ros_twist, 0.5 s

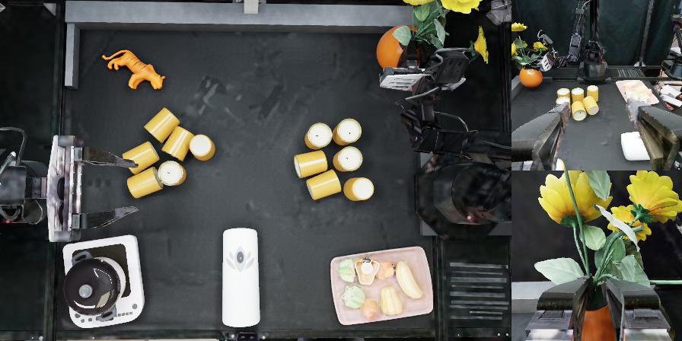R 311 -329 133, 99 -2 -16, -2 -100 -1, 7. L 4 181 296, 2 -100 0, -100 -2 4, 55. Camera -9 6 856, 7 -3 -100, 0 -100 3

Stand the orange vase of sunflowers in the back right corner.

right_twist: {linear: {x: 0.001, y: -0.008, z: -0.027}, angular: {x: -0.01, y: 0.01, z: 0.00}}
right_gripper: {position: 0.000}
left_twist: {linear: {x: 0.000, y: 0.000, z: 0.000}, angular: {x: 0.00, y: 0.00, z: 0.00}}
left_gripper: {position: 0.055}
